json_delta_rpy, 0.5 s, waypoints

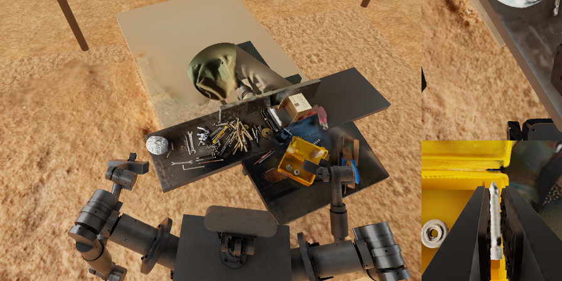R 440 -386 93, 51 -21 -84, -39 -92 -1, 5. L 365 447 119, 56 1 -83, 2 -100 0, 78. Camera -171 41 1240, 53 6 -85, 11 -99 0

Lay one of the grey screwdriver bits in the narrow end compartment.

{"right": {"position": {"x": -0.9, "y": 0.1, "z": -16.3}, "rotation": {"roll": 0.1, "pitch": -0.2, "yaw": -0.2}, "grip": 0.01}, "left": {"position": {"x": 0.0, "y": 0.3, "z": 0.1}}}
